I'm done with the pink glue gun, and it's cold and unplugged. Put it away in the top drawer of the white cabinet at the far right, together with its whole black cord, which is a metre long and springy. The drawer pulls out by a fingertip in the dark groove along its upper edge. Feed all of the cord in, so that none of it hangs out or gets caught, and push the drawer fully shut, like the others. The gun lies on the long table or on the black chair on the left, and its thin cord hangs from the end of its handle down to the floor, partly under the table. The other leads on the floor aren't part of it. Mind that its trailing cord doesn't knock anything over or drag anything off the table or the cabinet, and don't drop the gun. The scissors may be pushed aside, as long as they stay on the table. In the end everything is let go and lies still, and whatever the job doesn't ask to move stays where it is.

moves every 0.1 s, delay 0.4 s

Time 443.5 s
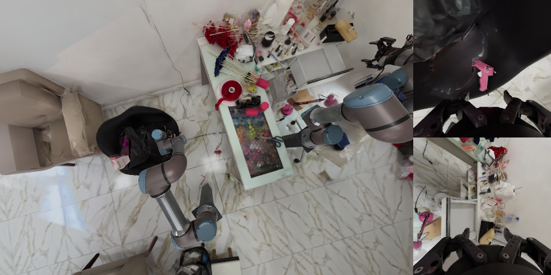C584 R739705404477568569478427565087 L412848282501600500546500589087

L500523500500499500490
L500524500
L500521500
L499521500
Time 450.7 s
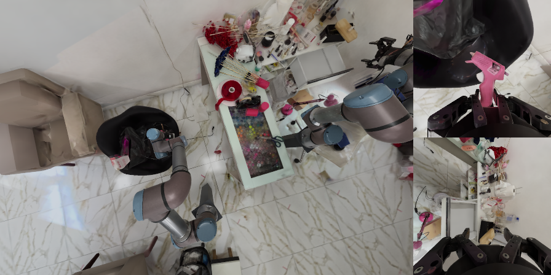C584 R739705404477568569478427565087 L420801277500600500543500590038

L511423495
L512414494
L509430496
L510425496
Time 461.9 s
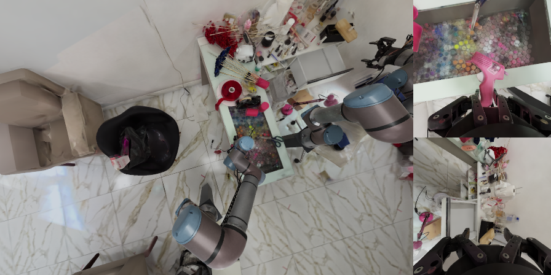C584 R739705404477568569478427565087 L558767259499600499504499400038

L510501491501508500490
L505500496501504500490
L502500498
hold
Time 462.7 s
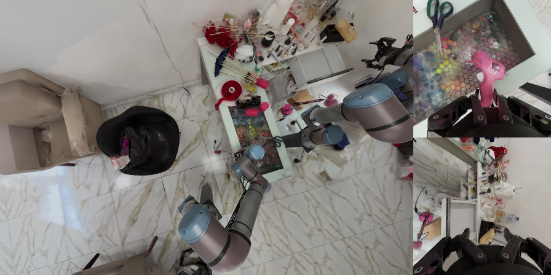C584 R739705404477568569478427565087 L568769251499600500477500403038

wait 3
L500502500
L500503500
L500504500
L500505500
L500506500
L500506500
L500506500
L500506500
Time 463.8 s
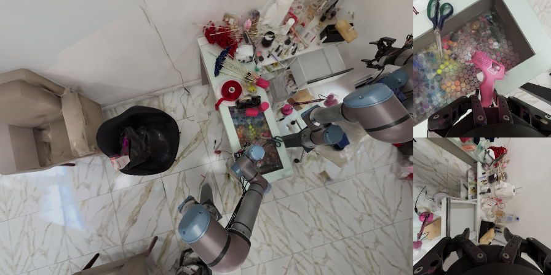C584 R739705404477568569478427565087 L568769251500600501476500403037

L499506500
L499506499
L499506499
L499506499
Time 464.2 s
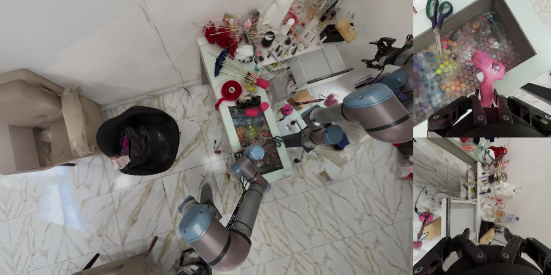C584 R739705404477568569478427565087 L568770251500600501476500403037

L500506500
L500506500
L500506500
L500506500
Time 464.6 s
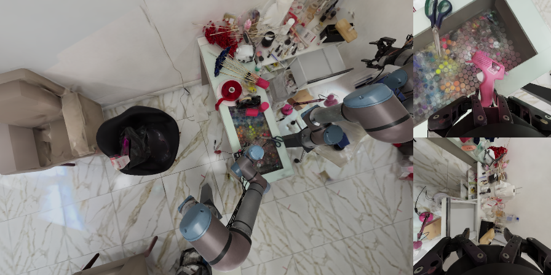C584 R739705404477568569478427565087 L568771251500600501476500403037

L499506499
L499506499
L499506499
L499506500
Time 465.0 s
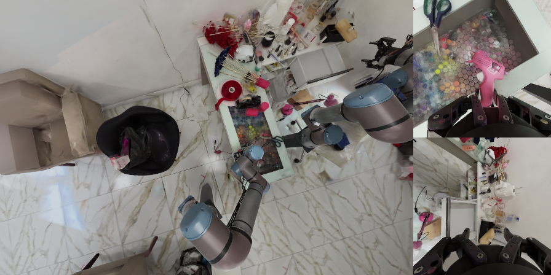C584 R739705404477568569478427565087 L568772251500600501476500403037

L500506500
L500506500
L500506500
L499506500
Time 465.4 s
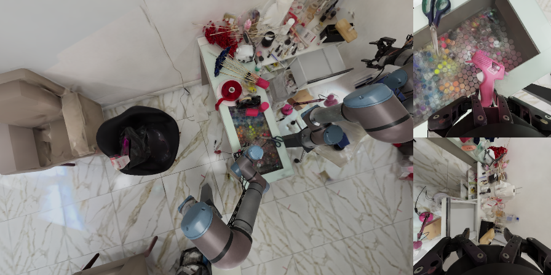C584 R739705404477568569478427565087 L568773251500600501476500403037

L499506499
L499506499
L499506499
L500506500
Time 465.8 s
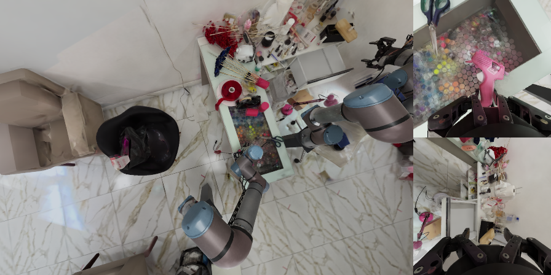C584 R739705404477568569478427565087 L568774251500600501476500403037

L500506500
L500506500
L500506500
L499506499
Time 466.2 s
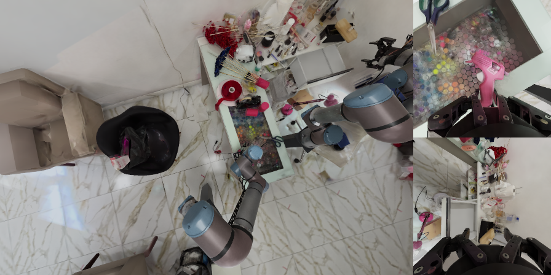C584 R739705404477568569478427565087 L568775251500600501476500403037

L499506499
L500500500
hold
L500499500
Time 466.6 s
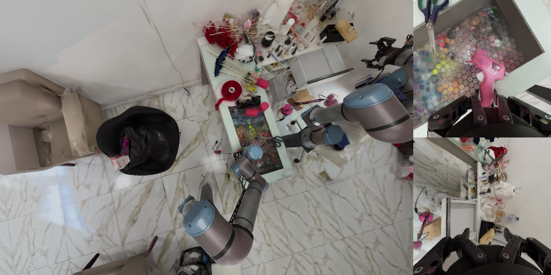C584 R739705404477568569478427565087 L568776251500600501476501403037

hold
L500499500500500500538
L500499500500500500538
L500499500500500500538
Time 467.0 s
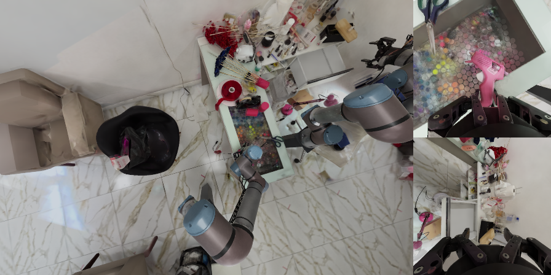C584 R739705404477568569478427565087 L568776251500600501476500403037

L500499500500500500538
L500500500500500500534
L500500500500500500517
hold
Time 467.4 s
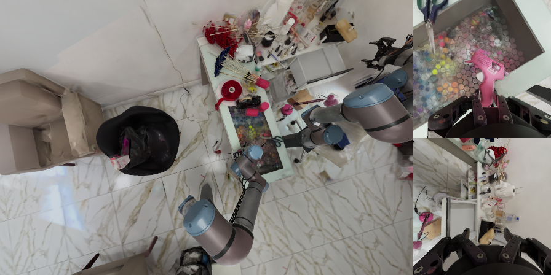C584 R739705404477568569478427565087 L568776251500600500476500403050

hold
hold
hold
hold
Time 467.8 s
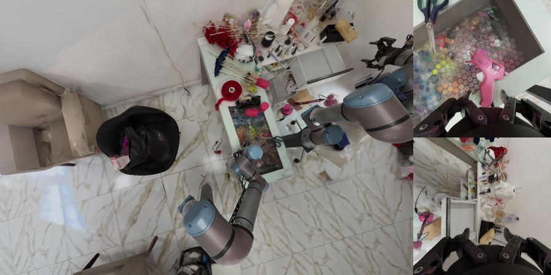C584 R739705404477568569478427565087 L568776251500600500476500403075

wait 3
L500484500500500500512
L500468500500500500512
L500449500500500500512
L500435500500500500512
L500446500
L500461499
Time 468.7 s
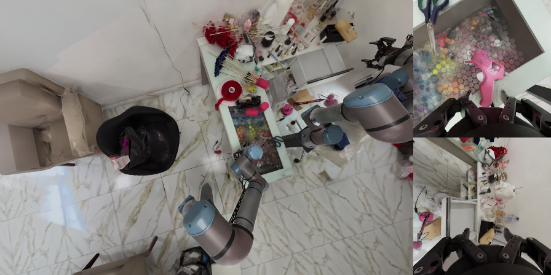C584 R739705404477568569478427565087 L568774251500600500476500403075

L499477499
L499488499
L500494499
L500497500
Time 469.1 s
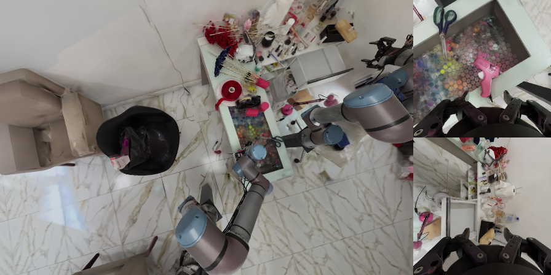C584 R739705404477568569478427565087 L569760251500600501476501403088

hold
hold
hold
hold
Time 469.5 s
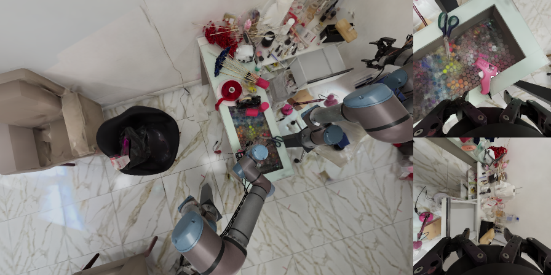C584 R739705404477568569478427565087 L568758251500600501476500403088

L497499502500498500500
L490493508499494499500
L478482518497487498500
L462468529494479497500
L444453540492470496500
L424438547489462494500
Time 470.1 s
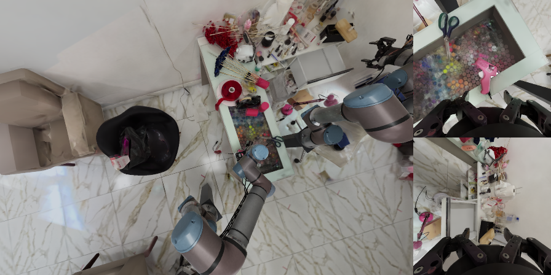C584 R739705404477568569478427565087 L568757251500600500477500403088

L404423549487454493500
L420436538490463494500
L405425534489458493500
L391414527488453491500
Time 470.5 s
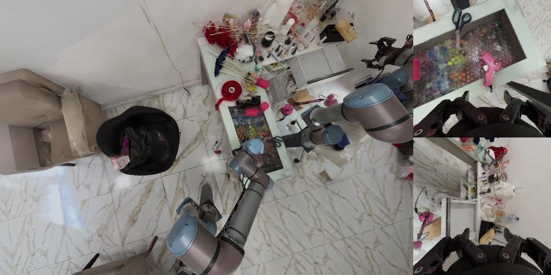C584 R739705404477568569478427565087 L559749259503600496496496400088

L410429520491462493500
L393415513489455491500
L420436506492467493500
L402421498490459491500
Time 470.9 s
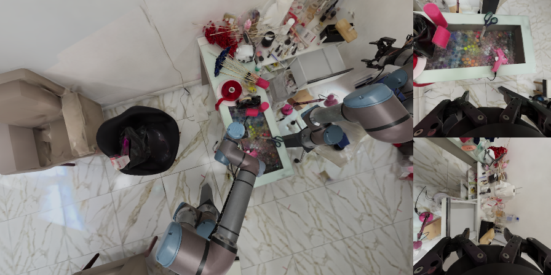C584 R739705404477568569478427565087 L533729269513598488534484407088

L386405486489453489500
L405421485491461491500
L394408472490455489500
L423432476493467492500
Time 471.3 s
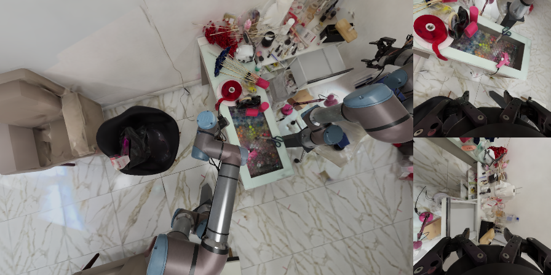C584 R739705404477568569478427565087 L511711271524596486561474425088

L413419463492461490500
L408410451492456488500
L426426457493464490500
L424419447493461489500
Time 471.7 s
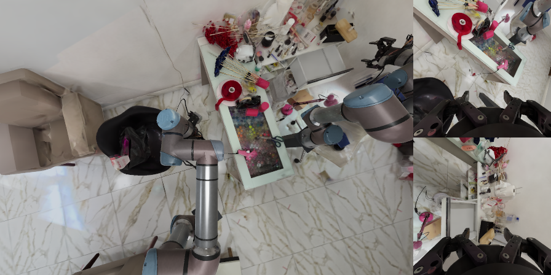C584 R739705404477568569478427565087 L489693266535593489578465449088

L429418440493461488500
L433417435494460488500
L441421434494462488500
L453433441495467490500
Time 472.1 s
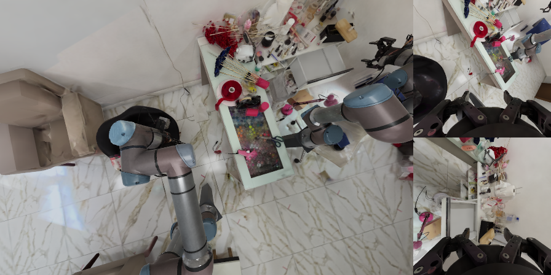C584 R739705404477568569478427565087 L470674256545589496587455478088

L467450455497476492500
L480468470498484495500
L489481482499491497500
L494490491500495498500
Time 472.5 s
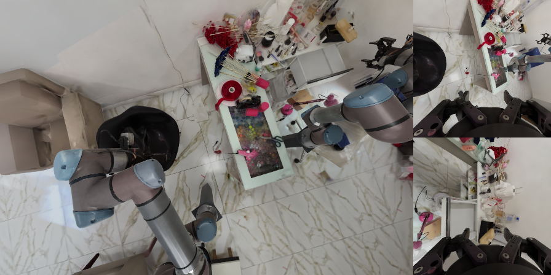C584 R739705404477568569478427565087 L455655241553584508584446508088

L497495495
L499498498
hold
hold
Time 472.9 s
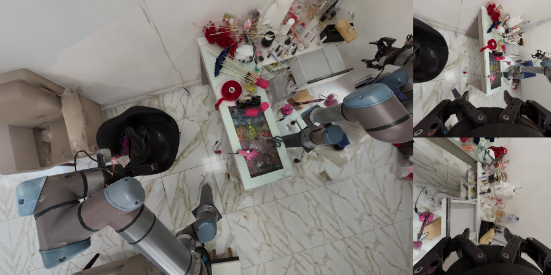C584 R739705404477568569478427565087 L450647233555582513580443520088

hold
hold
hold
hold
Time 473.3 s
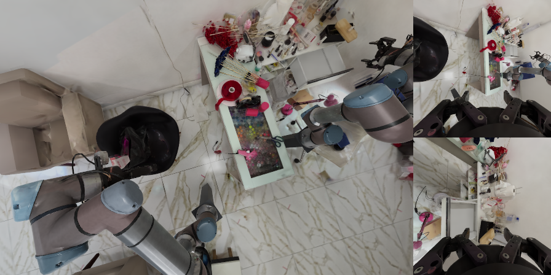C584 R739705404477568569478427565087 L450647233556582514579442520088

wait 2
R498500501501499500500
R492502503500498499500
R483504506499495499500
R470507511498492499500
R456511514497488498500
R442513517496485498500
R428515519495481497500
R414518519494478496500
R401520517493474495500
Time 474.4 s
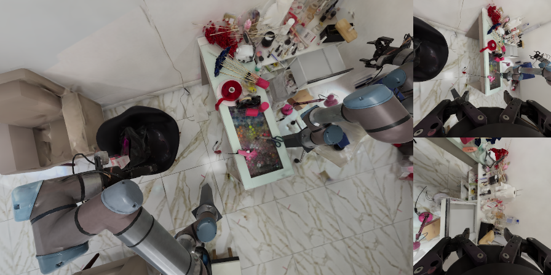C584 R734706406475569568475428565087 L450647233556582514579442520088

R388523513492471494500
R377525507492469493500
R367527499492466492500
R396521497494474494500
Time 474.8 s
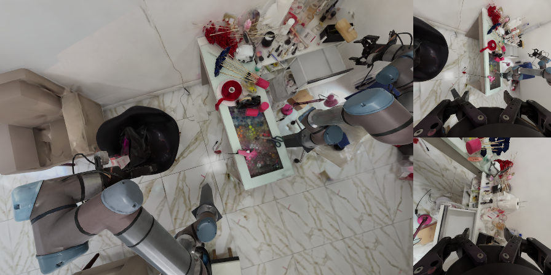C584 R716710410466573560463431563087 L450647233556582514579442520088

R390522489494472493500
R383523481494470492500
R368527470494465490500
R394522473495472492500
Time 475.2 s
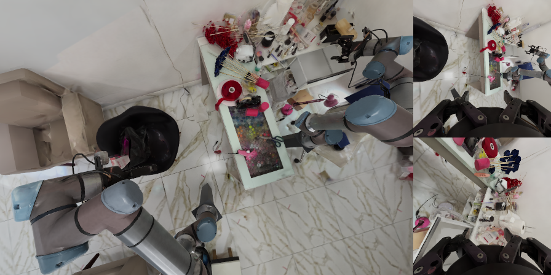C584 R684716411456579543442439554087 L450647233556582514579442520088

R386523462496469491500
R381525451496466490500
R405520458497473492500
R396522445497469490500
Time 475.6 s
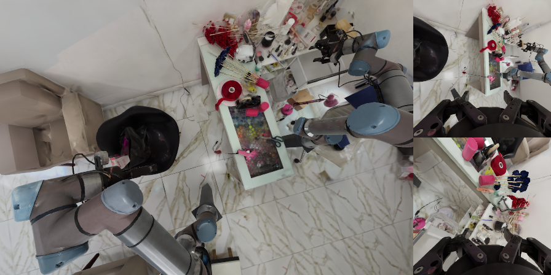C584 R656722405453584528426445540087 L450647233556582514579442520088

R390524432498466489500
R412520443499472491500
R404522428499468490500
R402524414500465489500
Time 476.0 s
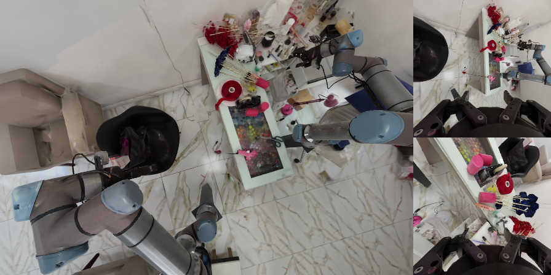C584 R634727395454587515416451524087 L450647233556582514579442520088

R422519429500472491500
R418521414501468490500
R418523401502466489500
R435518419502472491500
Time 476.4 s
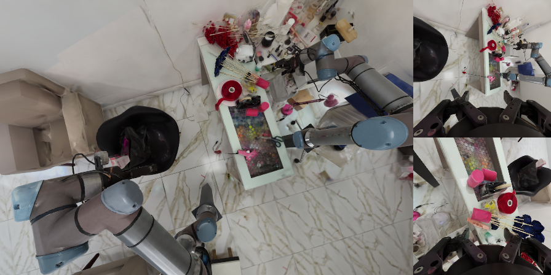C584 R608733376460592501408460498087 L450647233556582514579442520088

R434520404503469490500
R436521393504466490500
R450517413503473492500
R451519400504469491500
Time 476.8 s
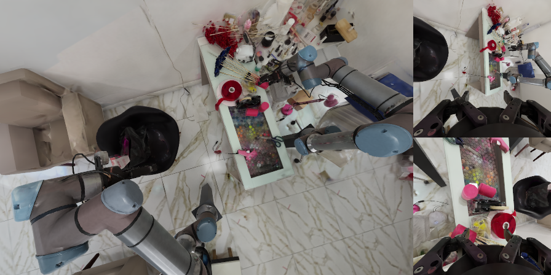C584 R591737358467594494409467476087 L450647233556582514579442520088

R455519391505467491500
R458521377506464490500
R469517401505471492500
R474517397506471493500
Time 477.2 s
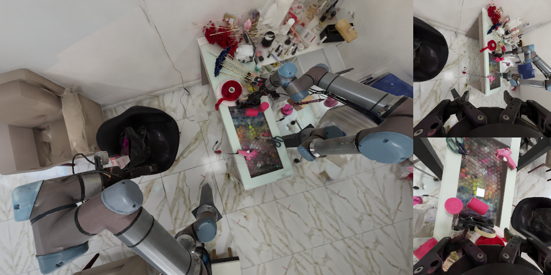C584 R578742335477597490415474453087 L450647233556582514579442520088

R480516395507471493500
R484517389507469493500
R489517386508468494500
R494516389508469494500
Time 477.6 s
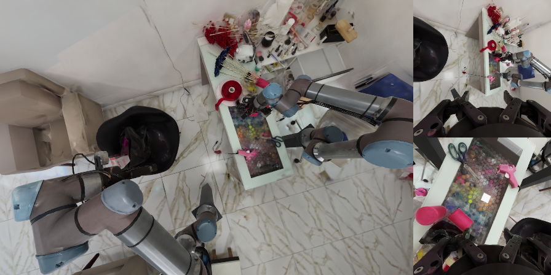C584 R569746309487598489429483431087 L450647233556582514579442520088

R500515396507471495500
R503513406507474496500
R506511418506477497500
R507510432505481497500
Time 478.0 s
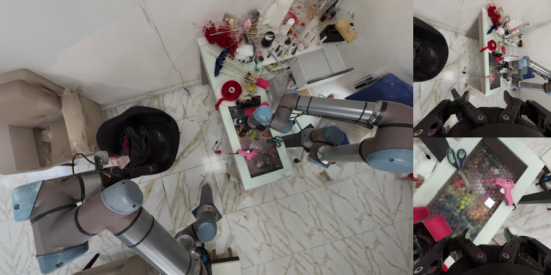C584 R566751279495600493451492413087 L450647233556582514579442520088

R507508446504485498500
R505505462503489499500
R504503476502493499500
R502502486501496500500
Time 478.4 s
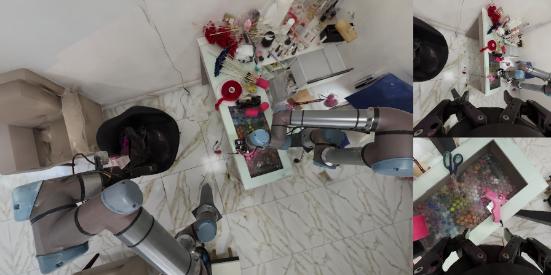C584 R567753261499600497467497406087 L450647233556582514579442520088

R501501493
R500501497
hold
hold
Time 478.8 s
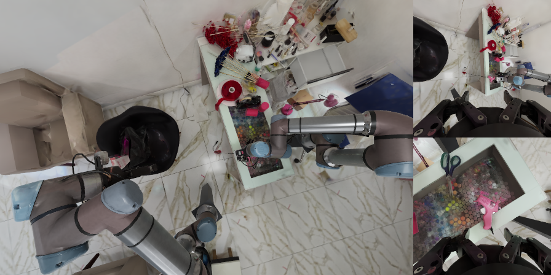C584 R569755252500600500475500403087 L450647233556582514579442520088

hold
hold
hold
hold
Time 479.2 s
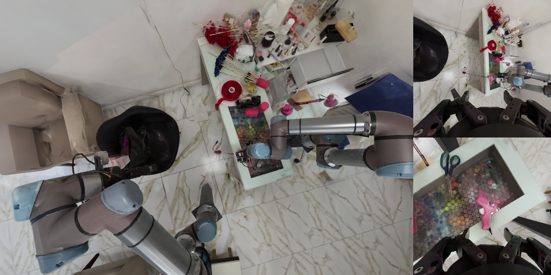C584 R569755251500600500476500403087 L450647233556582514579442520088

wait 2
R500505499500499500476
R500511499500499500476
R500517499500499500476
R500521499
R500523499500499500489
R500523499
R500522499
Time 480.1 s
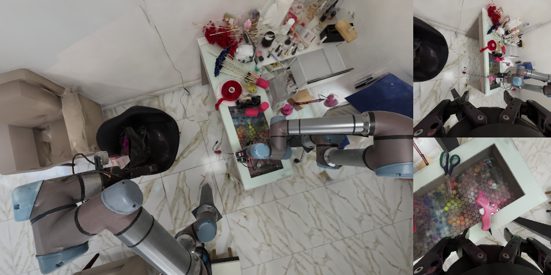C584 R569757251500600500477500403069 L450647233556582514579442520088

R500518499
R500517499500499500500
R500516499
R500515499
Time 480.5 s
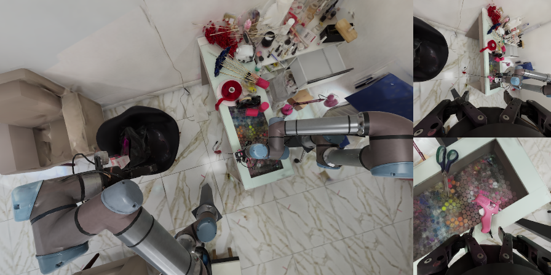C584 R569762251500600500477500403064 L450647233556582514579442520088

R500514499
R500513499
R500512499
R500511499500499500500
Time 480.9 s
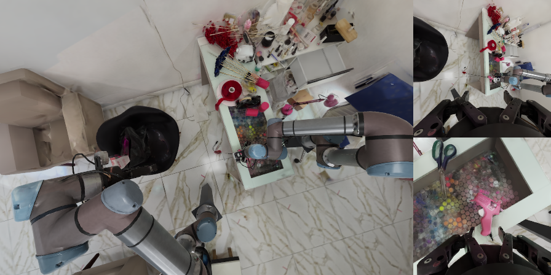C584 R569766251500600500478500402064 L450647233556582514579442520088

R500510499
R500509500
R500508500
R500507500
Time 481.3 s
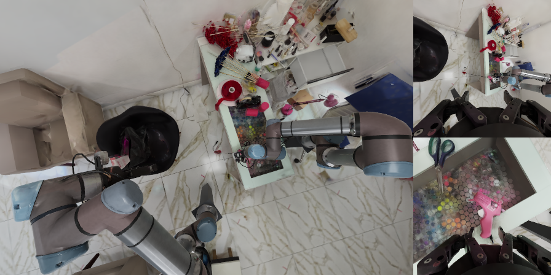C584 R569769250500600500478500402064 L450647233556582514579442520088

R500506500
R500506500
R500505500
R500505500
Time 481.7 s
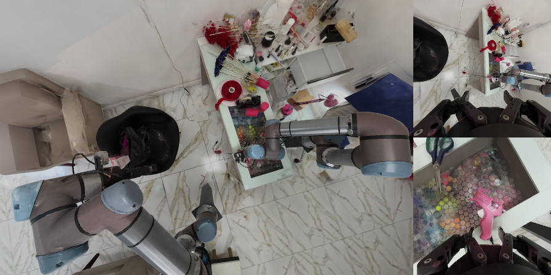C584 R569771250500600500479500402064 L450647233556582514579442520088

R500505499
R500504499
R500504499
R500504500
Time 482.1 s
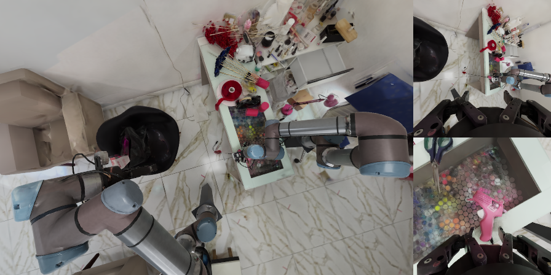C584 R569773250500600500479500402064 L450647233556582514579442520088

R499504500
R499504500500499500500
R499504500
R500504500
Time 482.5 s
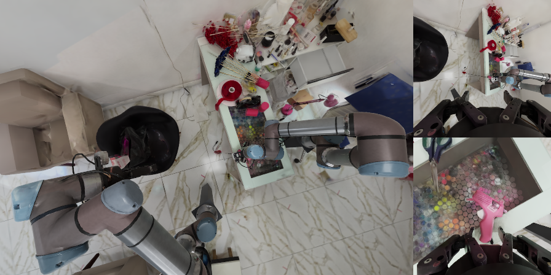C584 R569774250500600500479500402064 L450647233556582514579442520088

R500504500
R500503500500500500460
R500502500500500500460
R500501500500500500460
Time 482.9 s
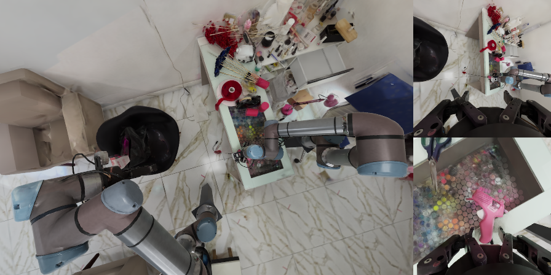C584 R569775250500600500479500402064 L450647233556582514579442520088

hold
R500500500500500500460
R500500500500500500462
R500500500500500500462
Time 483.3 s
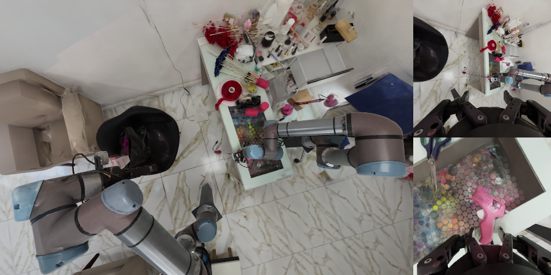C584 R569775250500600500480500402045 L450647233556582514579442520088

R500500500500500500462
hold
hold
hold
